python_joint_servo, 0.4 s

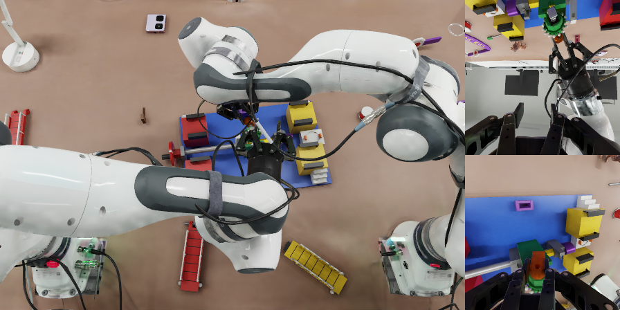R joints 42 45 21 -70 -16 87 59, 358 -24 144, -20 -40 -89, 13 -91 38, 25. L joints -92 14 1 -119 84 105 47, 252 -62 322, 97 -11 -23, 11 99 -2, 47. Camera -94 15 1027, 35 1 -94, 1 -100 -1
right.servo_j([0.727, 0.790, 0.362, -1.229, -0.279, 1.512, 1.033])
right.gripper.move(0.025)
left.servo_j([-1.603, 0.246, 0.026, -2.068, 1.472, 1.832, 0.818])
left.gripper.move(0.047)

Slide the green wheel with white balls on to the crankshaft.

right.servo_j([0.721, 0.780, 0.364, -1.266, -0.283, 1.541, 1.033])
right.gripper.move(0.000)
left.gripper.move(0.046)
